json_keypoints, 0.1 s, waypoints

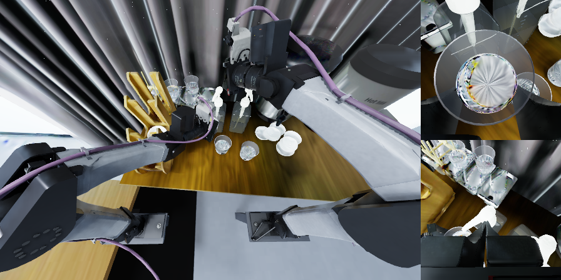R 455 -68 312, 80 45 -39, 50 -87 0, 0. L 391 -13 137, 71 -60 -38, -64 -77 1, 70. Camera 54 -10 586, 51 -1 -86, -1 -100 0
{"right": {"points": [359.0, -123.0, 359.5, 450.0, -59.8, 312.3, 459.9, -77.2, 312.3]}, "left": {"points": [305.7, 58.4, 182.3, 361.8, -47.7, 137.2, 419.6, 21.5, 136.4]}}

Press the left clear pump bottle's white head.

{"right": {"points": [359.5, -123.9, 358.4, 450.3, -60.3, 311.3, 460.3, -77.7, 311.4]}, "left": {"points": [307.3, 57.2, 184.3, 368.8, -42.9, 140.9, 415.7, 12.0, 140.7]}}
